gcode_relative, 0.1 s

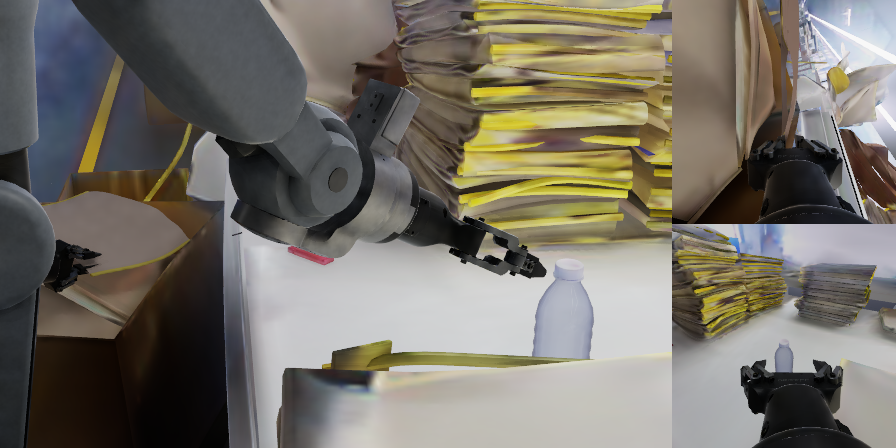R 443 -421 228, 85 18 -50, 21 -98 0, 88. L 244 571 -130, 76 60 -26, 32 0 95, 18. Camera -80 -1118 603, 41 83 -37, 90 -44 0

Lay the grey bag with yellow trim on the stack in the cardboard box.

T1 G91 G1 X0.0 Y0.0 Z0.0 A0.0 B0.0 C0.0 S89.6
T2 G91 G1 X1.0 Y-1.1 Z-6.5 A-0.1 B0.3 C-0.1 S0.0
